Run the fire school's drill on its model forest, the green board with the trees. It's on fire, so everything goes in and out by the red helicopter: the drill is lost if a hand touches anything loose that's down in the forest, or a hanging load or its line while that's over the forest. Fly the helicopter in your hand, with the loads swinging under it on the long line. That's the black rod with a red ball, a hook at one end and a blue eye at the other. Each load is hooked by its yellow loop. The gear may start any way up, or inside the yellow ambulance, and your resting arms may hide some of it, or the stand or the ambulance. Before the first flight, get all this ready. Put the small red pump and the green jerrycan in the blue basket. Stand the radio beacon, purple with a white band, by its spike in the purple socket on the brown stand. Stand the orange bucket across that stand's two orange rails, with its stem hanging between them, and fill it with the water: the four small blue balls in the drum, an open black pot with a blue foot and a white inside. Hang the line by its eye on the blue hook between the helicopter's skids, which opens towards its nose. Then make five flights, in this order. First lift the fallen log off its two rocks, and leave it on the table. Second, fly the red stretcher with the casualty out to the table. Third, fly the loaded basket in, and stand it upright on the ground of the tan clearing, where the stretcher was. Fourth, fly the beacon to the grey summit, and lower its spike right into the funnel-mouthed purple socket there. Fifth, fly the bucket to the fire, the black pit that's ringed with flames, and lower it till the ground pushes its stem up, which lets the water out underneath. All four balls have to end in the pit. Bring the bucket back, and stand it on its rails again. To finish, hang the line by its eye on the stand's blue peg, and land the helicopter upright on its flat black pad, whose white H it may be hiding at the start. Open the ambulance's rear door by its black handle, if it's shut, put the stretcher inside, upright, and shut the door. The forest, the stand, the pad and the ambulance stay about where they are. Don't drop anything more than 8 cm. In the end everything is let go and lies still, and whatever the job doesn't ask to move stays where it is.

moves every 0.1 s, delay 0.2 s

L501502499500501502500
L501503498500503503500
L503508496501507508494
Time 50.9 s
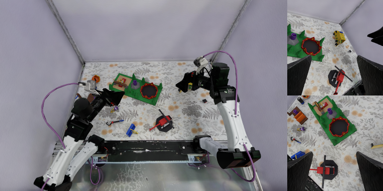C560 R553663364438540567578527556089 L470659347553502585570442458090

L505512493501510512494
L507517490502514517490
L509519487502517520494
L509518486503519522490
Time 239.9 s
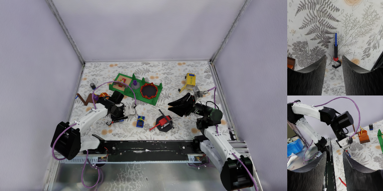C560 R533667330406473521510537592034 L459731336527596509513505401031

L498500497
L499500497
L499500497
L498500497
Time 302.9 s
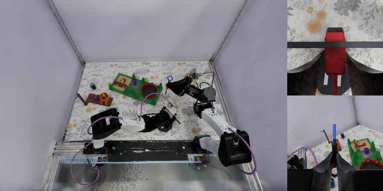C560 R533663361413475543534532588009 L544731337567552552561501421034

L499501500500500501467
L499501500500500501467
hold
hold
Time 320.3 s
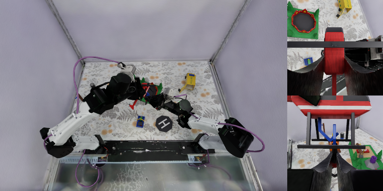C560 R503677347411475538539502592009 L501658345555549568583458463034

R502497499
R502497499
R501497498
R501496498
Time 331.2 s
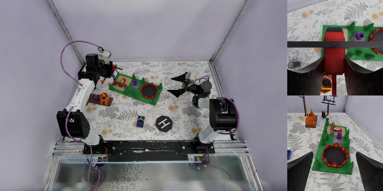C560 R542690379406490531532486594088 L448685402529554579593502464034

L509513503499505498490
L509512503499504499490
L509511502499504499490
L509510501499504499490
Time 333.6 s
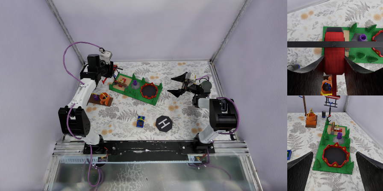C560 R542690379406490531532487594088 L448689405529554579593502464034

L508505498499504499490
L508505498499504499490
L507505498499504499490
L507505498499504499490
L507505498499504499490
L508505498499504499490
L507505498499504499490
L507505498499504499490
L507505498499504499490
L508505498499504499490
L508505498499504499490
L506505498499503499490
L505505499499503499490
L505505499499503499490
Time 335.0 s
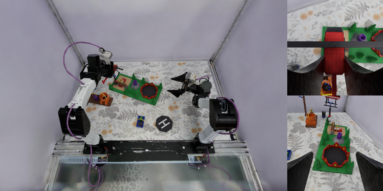C560 R542690379406490531532487594088 L448689405530554579593501463034

L505504499499503499490
L505504499
L505504499
L505504499
L505504499
L504504499
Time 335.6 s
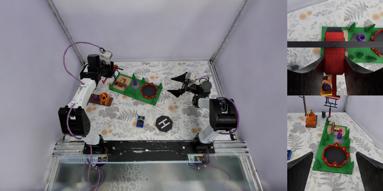C560 R542690379406490531532487594088 L449689405531554578593501463034

L503503499
L502502499
hold
hold
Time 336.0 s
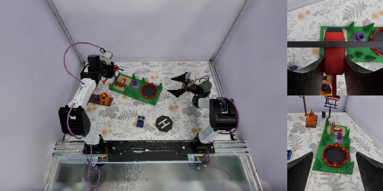C560 R542690379406490531532487594088 L449690404532554578592500461034

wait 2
L502501500
L502501502
L503501503
L503501506
L504501508
L505499511
L505496514
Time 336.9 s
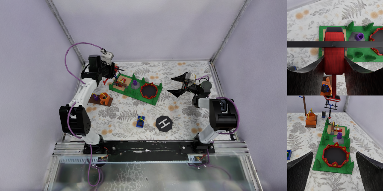C560 R542690379406490531532487594088 L450692405533555576592500460034

L505492516
L504487517504498500490
L503482517505498499490
L503479517506498499490
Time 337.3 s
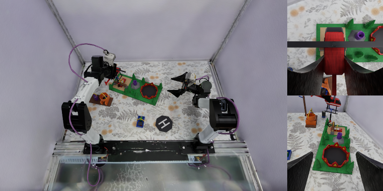C560 R542690379406490531532487594088 L452697407534558574591498459034

L502480517506497500490
L501481515505497500490
L501482513504497500490
L500482513504497499490
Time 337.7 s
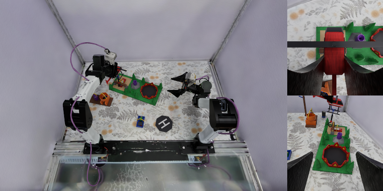C560 R542690379406490531532487594088 L454697410534557574591499459034

L499482511504497499490
L499483510504497499490
L499483508504497499490
L499482508504497499490
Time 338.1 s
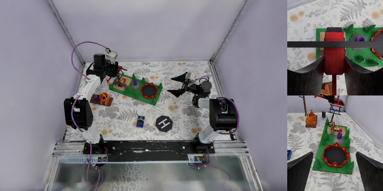C560 R542690379406490531532487594088 L454697411535557574591499458034

L499482508504497499490
L498482508504497499490
L498482508504497499490
L498482508504497499490
L498482508504497499490
L498482508504497499490
L498484507504497499490
L499490504502498500490
L499496501
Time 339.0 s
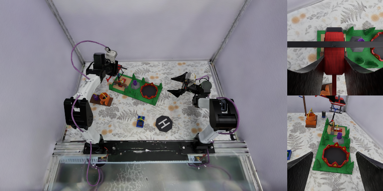C560 R542690379406490531532487594088 L454694412534555576591500459034

L499499500
hold
hold
hold
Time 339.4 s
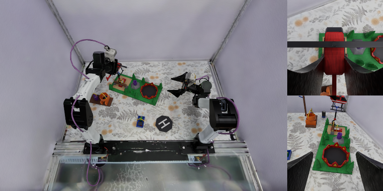C560 R542690379406490531532487594088 L454692413533554577592500460034

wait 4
L500502498
L500502498
L500502498
hold
L500500499
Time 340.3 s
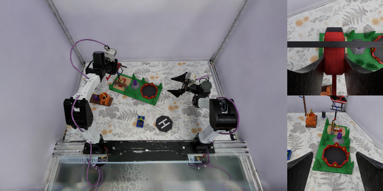C560 R542690379406490531532487594088 L453692413533554577592500461034

hold
L500498499
L499497499
L499494499
L499493499
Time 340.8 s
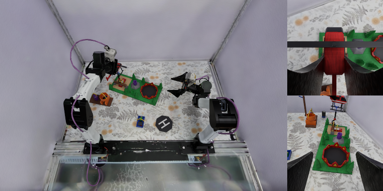C560 R542690379406490531532487594088 L453692413533554577592500461034

L498491499
L498489499
L497487499
L498485498
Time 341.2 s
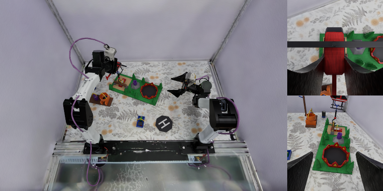C560 R542690379406490531532487594088 L453689413533554577592501461034

L498485498
L499484497
L499483498
L499483497
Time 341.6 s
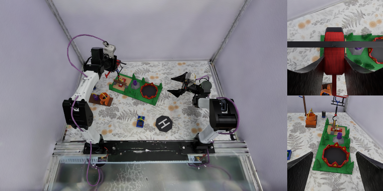C560 R542690379406490531532487594088 L454683413533554578592501461034

L498486497
L498488497
L498492497
L498494498
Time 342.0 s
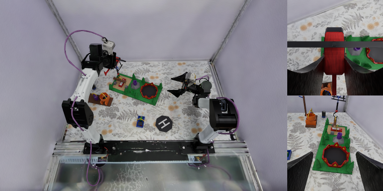C560 R542690379406490531532487594088 L454678413533554578592501461034

L498496498
L498497499
L498498499
L498498499
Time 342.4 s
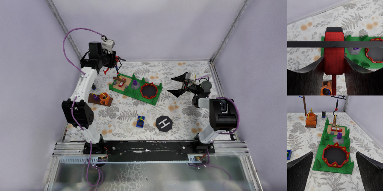C560 R542690379406490531532487594088 L454676413533555577592500461034

L498499499
L498498500
L498498500
L498498500
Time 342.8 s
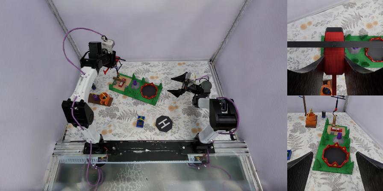C560 R542690379406490531532487594088 L454676413533555577592500461034

L498497500
L498497500
L498497500
L498497501
L498497501
L499497501
L499498500
L498499500
L498499500
L498498500
L499499500
L498499500
L498499500
L499499500
L498499500
L498499501
L498499500
L498499500
L498498500
L498499500
L498499500
L499499500
L498498500
L498497501
L498495501
L496492502
L494490502501500500490
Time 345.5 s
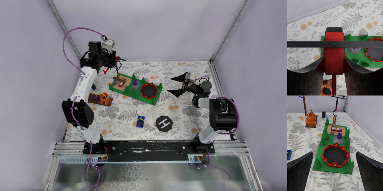C560 R542690379406490531532487594088 L454675413533555577592500461034

L489487504501499500490
L484485505500498500490
L478483508500497500490
L473483509
